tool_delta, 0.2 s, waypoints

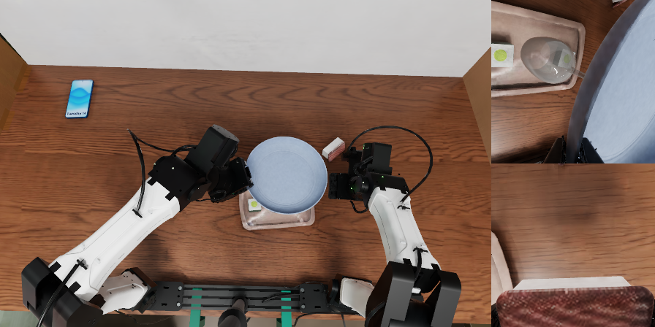R 291 816 283, 2 94 34, 100 0 -5, 75. L 15 687 244, 57 80 18, 77 -60 21, 5. Camera 919, 1 92 40, 100 -1 0

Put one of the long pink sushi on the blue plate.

R500500500500500500489 L496499503501498500495
